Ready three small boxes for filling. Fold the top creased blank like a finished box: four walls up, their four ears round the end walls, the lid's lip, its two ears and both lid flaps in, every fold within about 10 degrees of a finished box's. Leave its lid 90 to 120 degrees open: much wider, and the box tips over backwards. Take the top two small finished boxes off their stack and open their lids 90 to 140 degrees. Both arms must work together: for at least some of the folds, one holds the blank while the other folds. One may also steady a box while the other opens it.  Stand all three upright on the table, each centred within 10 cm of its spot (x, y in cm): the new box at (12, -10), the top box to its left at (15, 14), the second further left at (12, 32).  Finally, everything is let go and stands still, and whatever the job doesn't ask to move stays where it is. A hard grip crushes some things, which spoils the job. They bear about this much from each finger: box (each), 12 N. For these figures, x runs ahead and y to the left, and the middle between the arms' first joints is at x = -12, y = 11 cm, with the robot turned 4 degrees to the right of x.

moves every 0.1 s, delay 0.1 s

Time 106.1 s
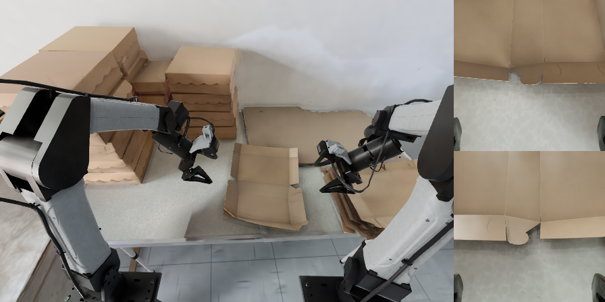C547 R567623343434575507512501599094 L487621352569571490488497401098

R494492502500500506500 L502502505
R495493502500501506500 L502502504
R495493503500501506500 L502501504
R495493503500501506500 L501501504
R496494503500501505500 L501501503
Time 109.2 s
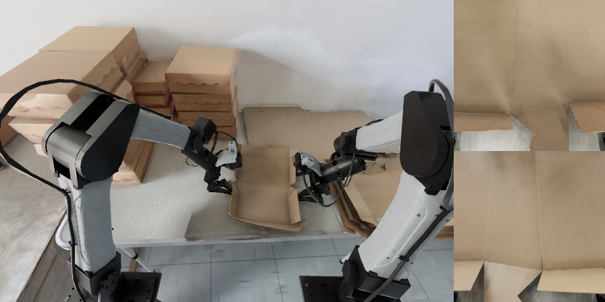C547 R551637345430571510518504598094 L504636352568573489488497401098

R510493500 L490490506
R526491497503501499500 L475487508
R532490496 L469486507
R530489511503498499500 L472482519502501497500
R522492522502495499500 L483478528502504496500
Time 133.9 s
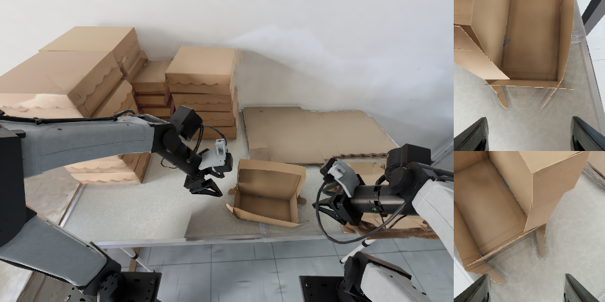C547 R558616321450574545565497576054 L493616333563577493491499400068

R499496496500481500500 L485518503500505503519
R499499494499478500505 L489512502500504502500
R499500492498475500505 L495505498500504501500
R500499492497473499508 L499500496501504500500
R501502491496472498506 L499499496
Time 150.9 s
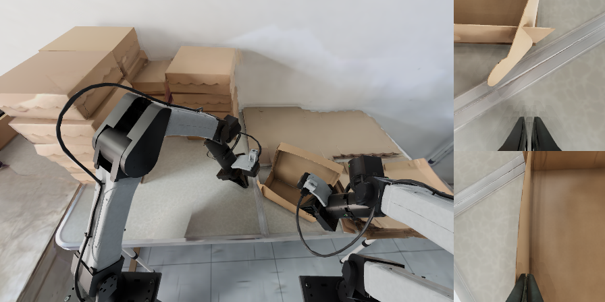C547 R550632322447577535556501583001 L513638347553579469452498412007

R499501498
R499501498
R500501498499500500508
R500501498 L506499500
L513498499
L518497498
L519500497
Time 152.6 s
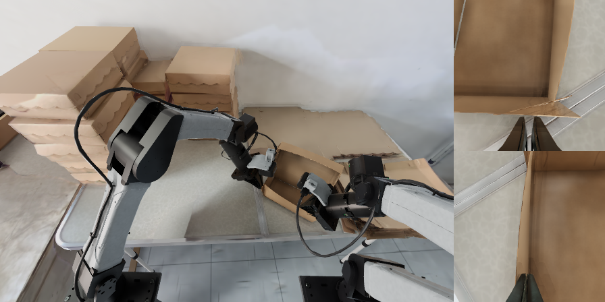C547 R550632322447577535556500583001 L525636345553579469451498413007

L510504500
L511504499
L510504499
L509503498
L509502498
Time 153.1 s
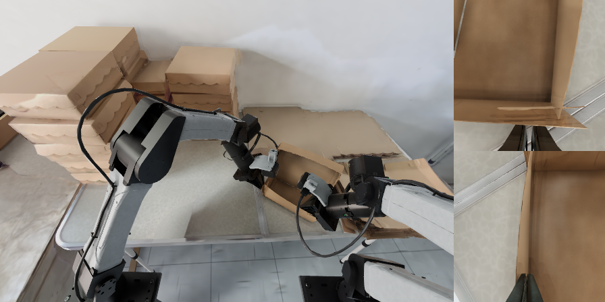C547 R550632322447578535556500583001 L526636345552580469453497412007

L508503498
L508502498
L508502497
L507500497
L506499497
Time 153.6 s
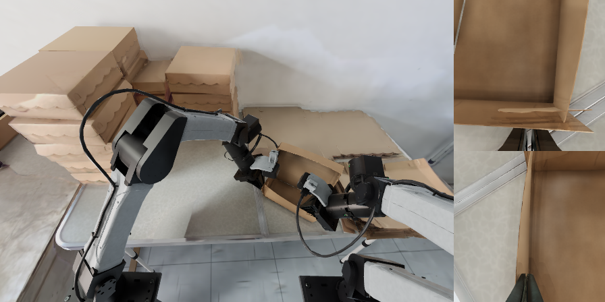C547 R550632322447578535556500583001 L526637345551580470453497412007

L506499498
L505498498
L505498498
R498499501 L504498498
R498499501 L504498498
R498499501 L503498498
R498499501 L503498498
R498499501 L503498498
R498499501 L503498498
R498499501 L503498498
R498499501 L503498498
R498499501 L503498498
R498499501 L502498498
R498499501 L502498498
R498499501 L497496501
R498499501 L492495504
R498499501 L487493506
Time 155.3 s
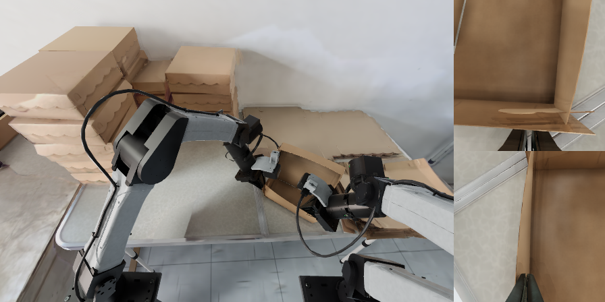C547 R550633322448578534556501583001 L527638345552580470453498412007

R498499501 L482491509
R498499501 L477477512499500499517
L473463515499499500517
L470447518499498501539
L466435518500498502530
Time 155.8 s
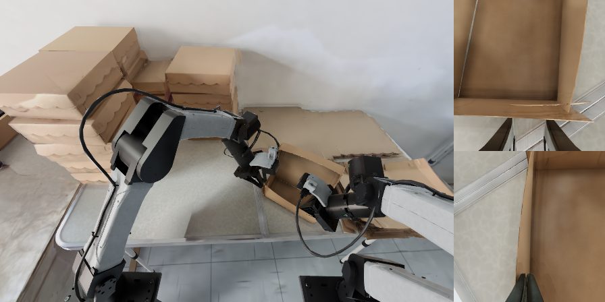C547 R550633322448578534556501583001 L527633347554578469451500413030

L468447511500498503516
L467465506500498505500
L466486503499497508500
L468497506499497509500
L469498509500497509500
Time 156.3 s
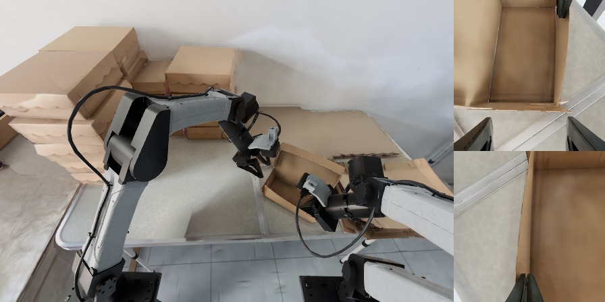C547 R550633322447578534556501583001 L526619348557575467449501414053

L471497510501496508500
L474498510502496507500
L481498506502498506500
L489498501502500505500
L494501498501500504500
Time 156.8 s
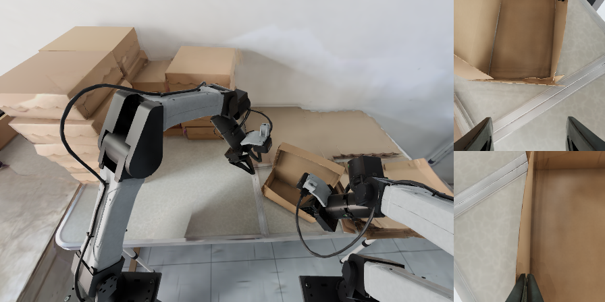C547 R550632322447578534556501583001 L520618351555578469452499412053

L498502499
hold
hold
hold
hold
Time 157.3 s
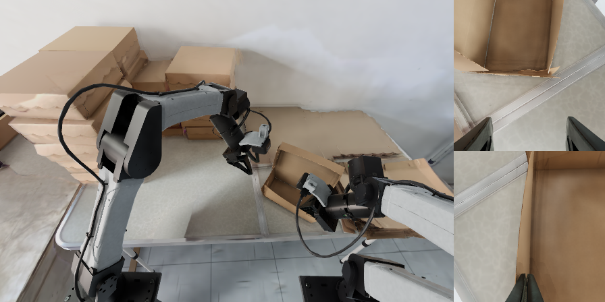C547 R550632322447578534556501583001 L518618351552580470452498412053

R501500500500500500514 L490490500499492498500
R501500500500500500509 L479481501499485497500
L481480501500486497500
R502499502502500499506 L480474509501482495500
R501499503502500499507 L479476510500480495500
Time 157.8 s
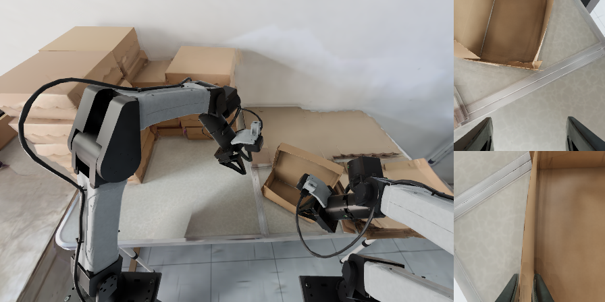C547 R549633321446578533556503583012 L512613349556579475461499408053

R501499502502500499505 L482487506498483496500
R501499502 L481482507499482496500
R502499503 L479478508499480495500
R501499503 L483484507498483496500
R503488501 L479479509499481496500
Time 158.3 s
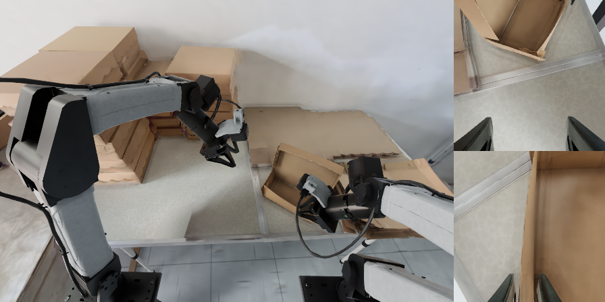C547 R549633321446578533556503583018 L503604349563577488482500402053

R505477499 L477478509499479496500
R507468498 L470477507498475496500
R507463497 L467473510499473495500
R505464493 L467473514499473495500
R504466490496498502500 L467476518498473495500
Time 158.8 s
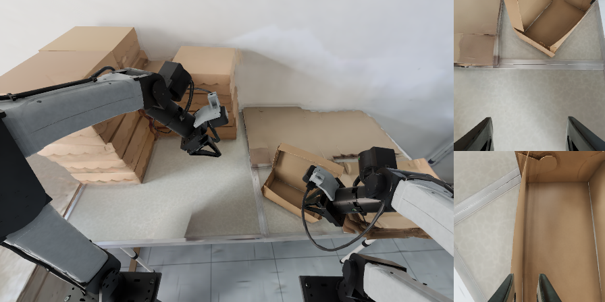C547 R552624322448577537556498583018 L491592349567574507509501400053

R513466489495501501520 L473485520502479501500
R521467488494505500520 L478492519505486506500
R526469487493507499511 L483495518508491510500
R527471487492506498522 L482495520510493511500
R529473488492506498522 L481490522512494512500
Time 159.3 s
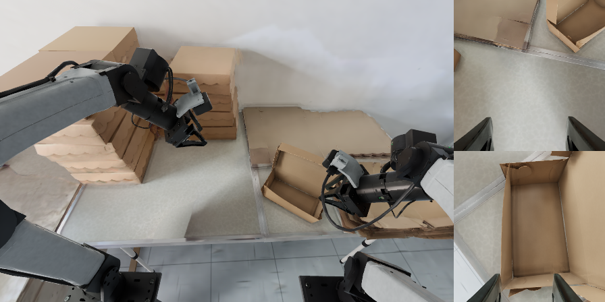C547 R562609322453579541564498577048 L481587354560576524530507405053

R530473489492507497511 L480487523514494512500
R531475494491510497519 L478487525515495513500
R531476499491512497518 L477488526516495514500
R528480501491512497509 L479489526514495514500
R530481504490515497518 L479489526515495514500
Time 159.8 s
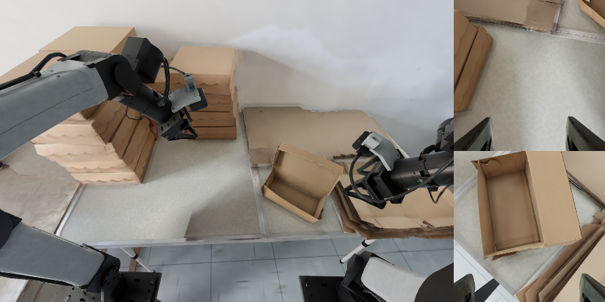C547 R575598323462582543573498569076 L475584358548579537532523408053

R531481507490518498518 L478487527516495514500
R531482509490518498510 L479488526515496513500
R521489504492514499500 L477484531517495515500
R511496499493509500500 L475481535520494516500
R505500495494506501500 L472479538522494518500
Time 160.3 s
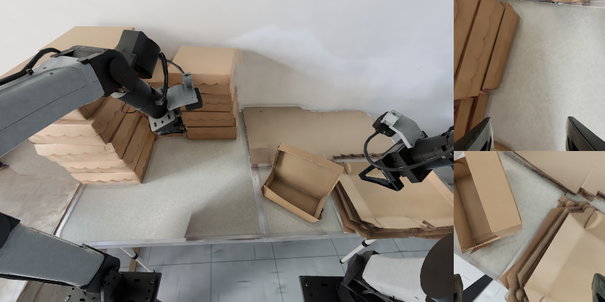C547 R585592327472585544582498557094 L467582364532581549530540413053

R504500496495505501500 L470478539523493519500
R504499497496504500500 L469478539524493519500
R504499497496503500500 L469477539524493520500
R503499498497502500500 L469479538523493520500
R502500498 L468481537523493520500
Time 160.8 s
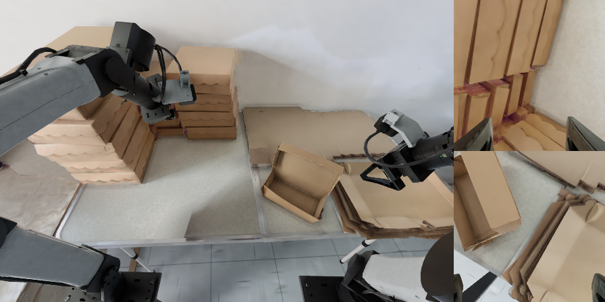C547 R585592326473587542584500554094 L458576373513573568522564427053

L469482536521493519500
L472481532520493517500
L478479530519494514500
L484483524515495510500
L486485521513495508500
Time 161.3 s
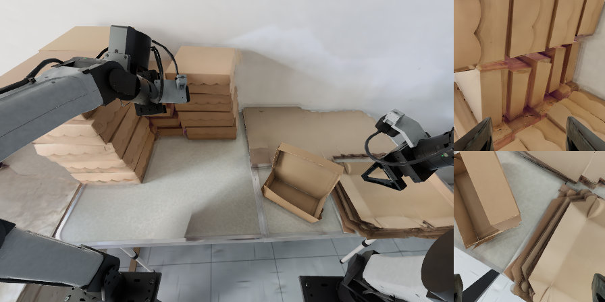C547 R586592326473587541585502553094 L449574381495560580509580441053

L487485519512496507500
L487488518511496506500
L487489517511496506500
L488488517511496506500
L489488516511496506500
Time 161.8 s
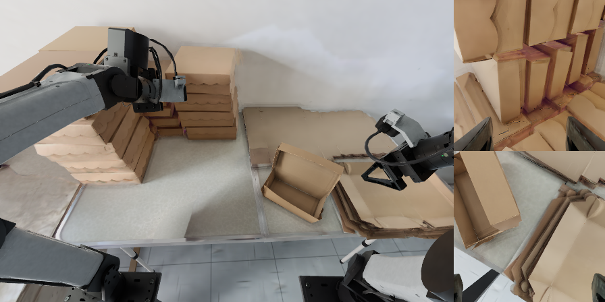C547 R586592326473587541585502553094 L446572385489553584503585447053

L489487516510496505500
L491489513509496503500
L492490511507496502500
L494493510506497501500
L495494509505497500500
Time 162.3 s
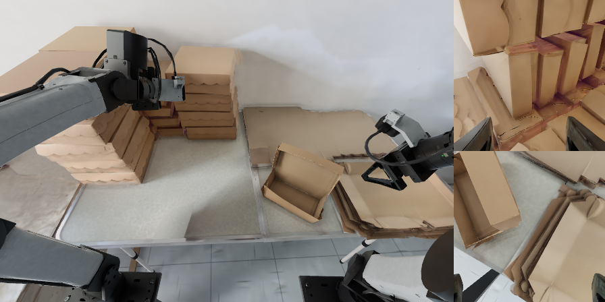C547 R586592326473587541585502553094 L444570387486548587500588452053

L495494509505497500500
L495495509505497500500
L496496508504498500500
L498499506
L500501504
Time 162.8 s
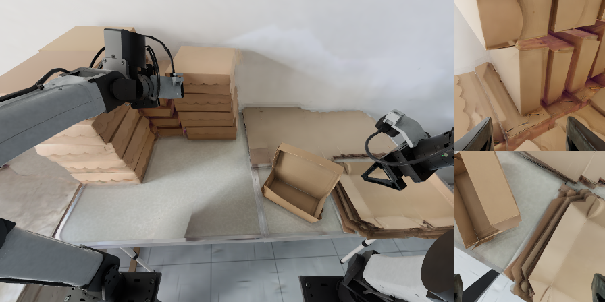C547 R586592326473587541585502553094 L442568388484544589501590456053

L501504503
L501505502
L501505501
L501503500
hold
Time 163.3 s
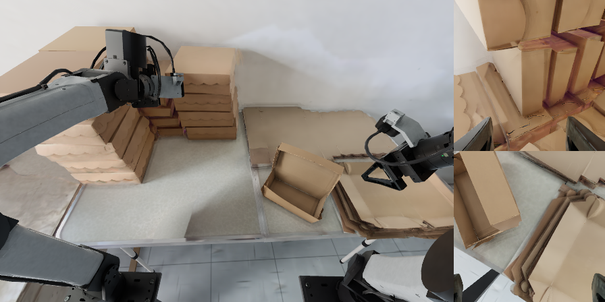C547 R586592326473587541585502553094 L442568389484543589501590456053

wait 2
L501508512506500500500
L503515526511501500500
L503516530513501500500
L502509534515501499500
L502496533518502498500
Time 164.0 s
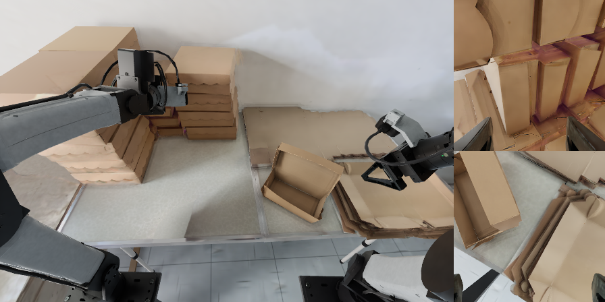C547 R586592326473587541585502553094 L443578395483540590499591459053

L503489531519502498500
L503488522514502498500
L503488518510502498500
L502487516507502498500
L501490517505502498500
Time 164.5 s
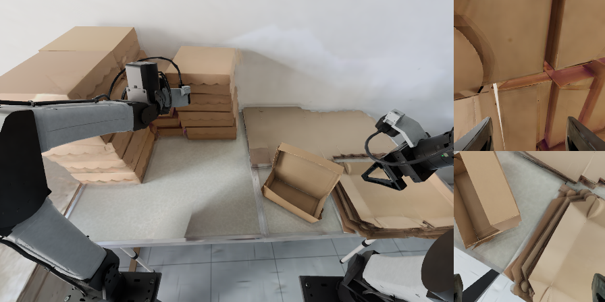C547 R586592326473587541585502553094 L442580403482528594500596471053

L501490516504502499500
L503486513505502499500
L503485511505502498500
L503485512505503498500
L503486511504502498500
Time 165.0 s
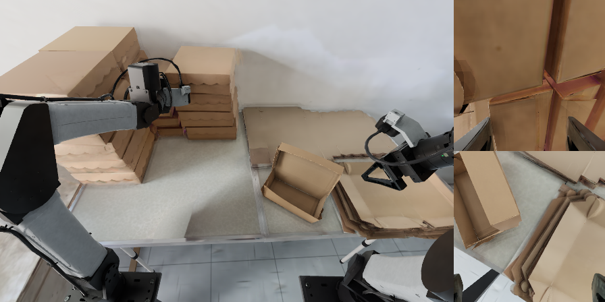C547 R586592326473587541585502553094 L442581407482527595500596472053

L503487512504502498500
L503488512504502499500
L503488510503502499500
L503488508503502499500
L503487506503502498500
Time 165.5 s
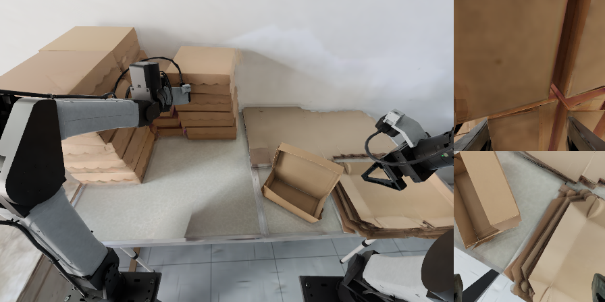C547 R586592326473587541585502553094 L441582410482527595500596473053

L503487505503502498500
L503488505503502499500
L503489505503502499500
L502491504502502499500
L501495502
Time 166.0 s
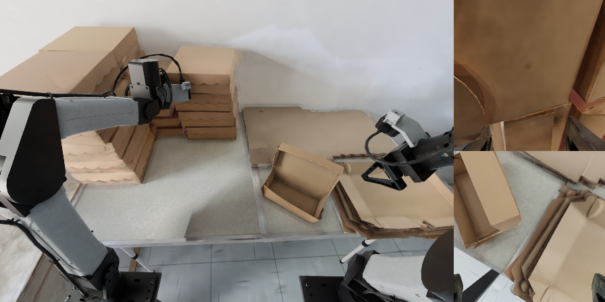C547 R586592326473587541585502553094 L442579411484525595500597474053

L501498501
hold
L501500498
L501499496
L501499494
L501498493
L501498493500500500495
L501499493500500500495
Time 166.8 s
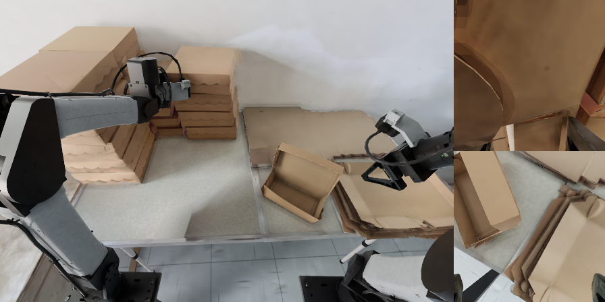C547 R586592326473587541585502553094 L442578411485525596500597475052

L500499493500500500495
L501499493500500500495
L501499493500500500495
L501498493500500500495
L499496495501499500495
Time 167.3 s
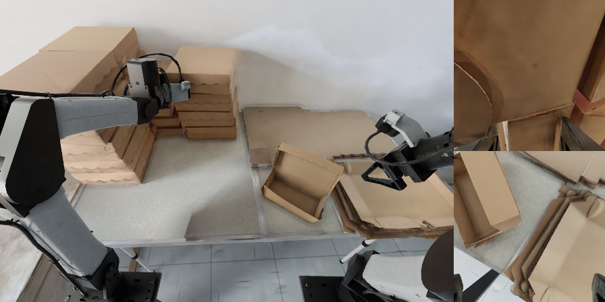C547 R586592326473587541585502553094 L442579410485525596500597474043

L499497497501499500495
L499500499500500500495
L500501500500500500495
L500500500500500500495
L501500500500500500495
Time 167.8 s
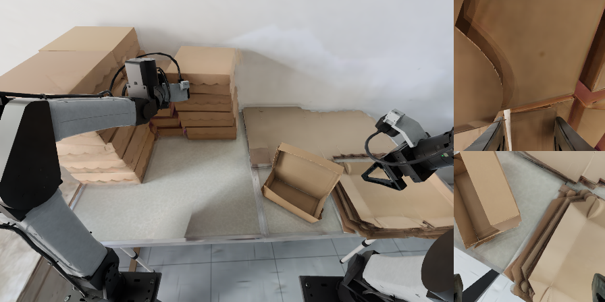C547 R586592326473587541585502553094 L442578409485525596500597475035

L500500500500500500495
L500500500500500500495
L500500500500500500495
L500500500500500500495
L500500500500500500495
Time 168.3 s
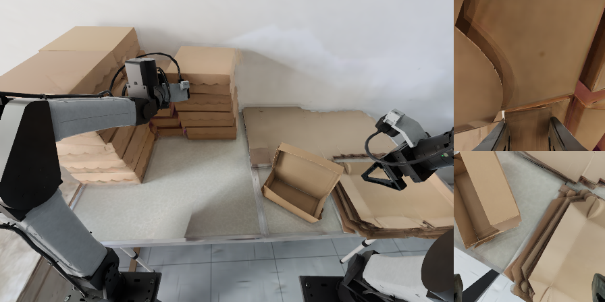C547 R586592326473587541585502553094 L442578409485525596500597475029

L500500500500500500495
L500500500500500500508
hold
hold
hold
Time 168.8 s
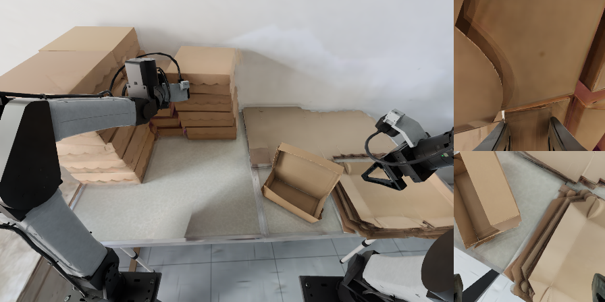C547 R586592326473587541585502553094 L442578409485525596500597475028

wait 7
L500491498
L500483496
L500473487500503500500
L500465481501506500500
L501450484502506500500
L502444490501505502500
L502444497499503503500
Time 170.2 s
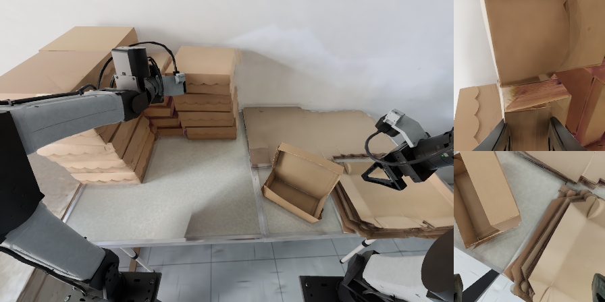C547 R586592326473587541585502553094 L442567404488523596500597476028

L501447499498502504500
L502452497496502504500
L503456497495502505500
L518473498495503510500
L532493501494503515500
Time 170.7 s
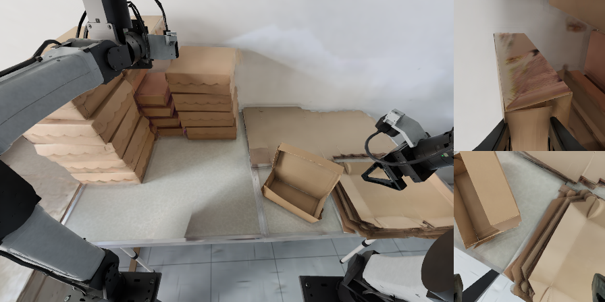C547 R586592326473587541585502553094 L442540402489518598497598482028

L532514504492503515500
L533520507493501517500
L531513506496499518500
L530505505499498518500
L536502504500499518500
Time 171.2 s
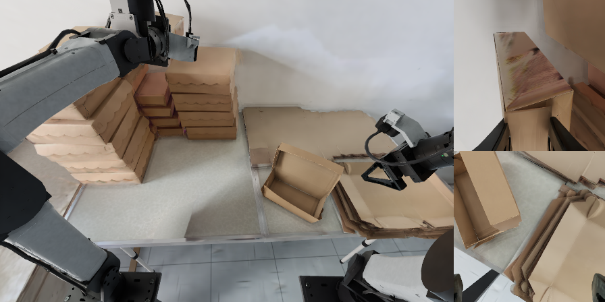C547 R586592326473587541585502553094 L457541401493521597478595478028

L534503504501499518500
L531503505502499517500
L519501506503498513500
L514501507503497510500
L513502507503497509500
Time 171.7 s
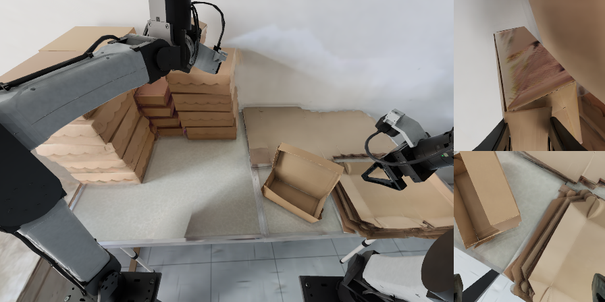C547 R586592326473587541585502553094 L472543400493520598459589479028

L514505507503498508500
L515507507502499508500
L514508506501499507500
L511510507501498506500
L510512507500498505500
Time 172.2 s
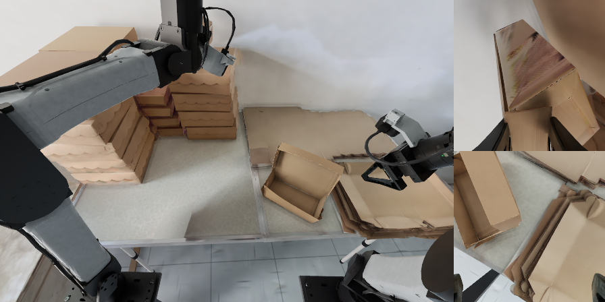C547 R586592326473587541585502553094 L477543400492516598452586482028

L510513507500498505500
L510514506499499505500
L509514506499499505500
L507514507499499504500
L505513507499498503500
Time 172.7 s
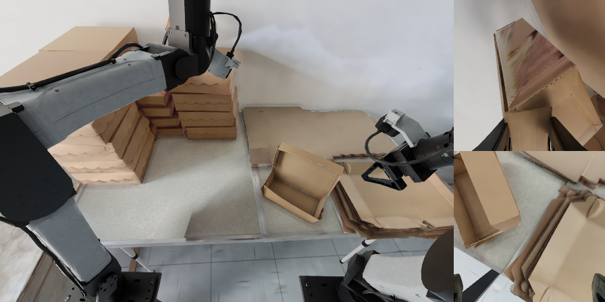C547 R586592326473587541585502553094 L480543400491515599449584483028

L503512507499498503500
L503512507499498503500
L503511507
L504512507
L503511506
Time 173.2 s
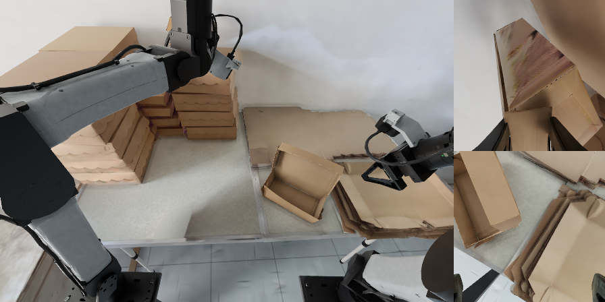C547 R586592326473587541585502553094 L480544400490514599448583483028

L502506503
hold
L499497499
L500498499
hold
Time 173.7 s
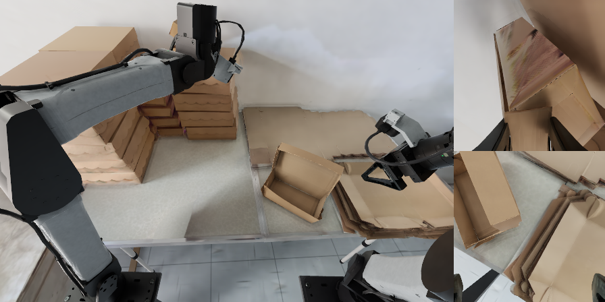C547 R586592326473587541585502553094 L481547402489515598446582481028

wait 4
L499504500
L499510500
L499515500
L499515499
L499507499
L498504498
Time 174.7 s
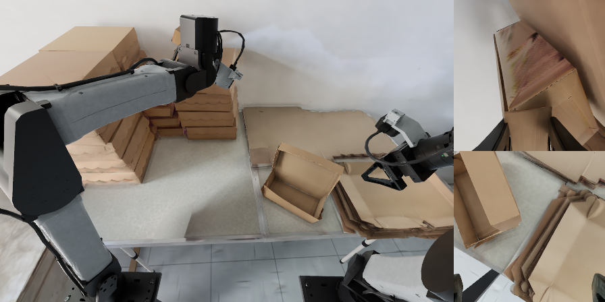C547 R586592326473587541585502553094 L481552402489514598447583482028

L497502497499500500514
L497501497
L497500497498500500496
L498499497499501500495
L498498498499501500495
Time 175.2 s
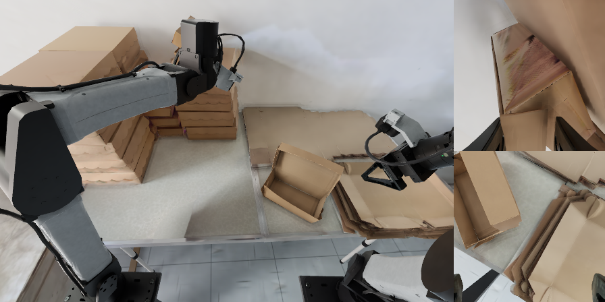C547 R586592326473587541585502553094 L481553402489515598447583482033

L498498498
L499498498
L500497498
L501498499
hold
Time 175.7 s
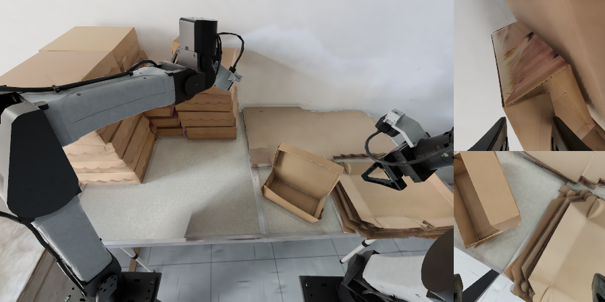C547 R586592326473587541585502553094 L481552401489515598446582481032

L502501501500500499505
L502500501500500500505
L502500501500500500510
L501499502500500500508
L501498497
